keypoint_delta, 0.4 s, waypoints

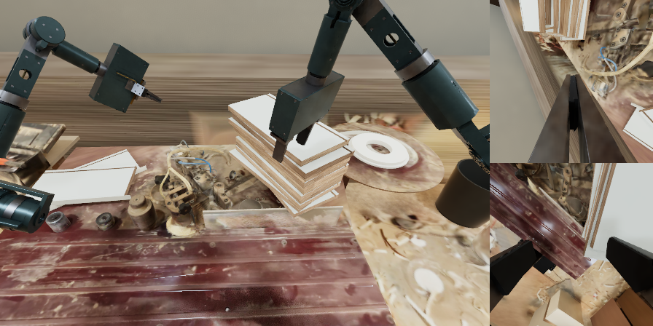R 102 302 420, -12 99 12, 69 0 72, 80. L -269 303 669, 55 69 47, -48 73 -50, 0. Base. Camera 684, 0 64 77, 100 0 0

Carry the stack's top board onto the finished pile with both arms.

R500500500 L500500500500500500500500500 B512499477
